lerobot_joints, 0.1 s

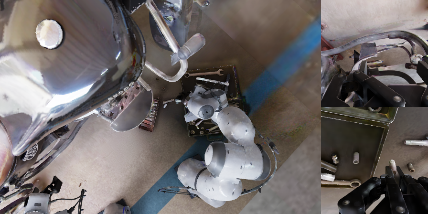R joints -70 14 29 -142 -123 193 92, 417 -427 62, 43 1 -90, 17 98 9, 12. L joints 4 -62 8 -160 3 126 6, 348 323 367, 47 1 -88, -2 100 0, 89. Camera 314 -201 1399, 8 -6 -100, -50 -87 1
{"right_j1.pos": -70.3, "right_j2.pos": 14.0, "right_j3.pos": 29.2, "right_j4.pos": -141.9, "right_j5.pos": -123.1, "right_j6.pos": 192.8, "right_j7.pos": 92.4, "right_grip.pos": 13, "left_j1.pos": 4.3, "left_j2.pos": -62.4, "left_j3.pos": 7.6, "left_j4.pos": -160.0, "left_j5.pos": 3.1, "left_j6.pos": 125.7, "left_j7.pos": 6.0, "left_grip.pos": 100}

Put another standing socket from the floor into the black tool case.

{"right_j1.pos": -73.8, "right_j2.pos": 11.7, "right_j3.pos": 29.8, "right_j4.pos": -143.2, "right_j5.pos": -125.6, "right_j6.pos": 193.0, "right_j7.pos": 87.9, "right_grip.pos": 0, "left_j1.pos": 4.3, "left_j2.pos": -62.4, "left_j3.pos": 7.6, "left_j4.pos": -160.0, "left_j5.pos": 3.1, "left_j6.pos": 125.7, "left_j7.pos": 6.0, "left_grip.pos": 100}
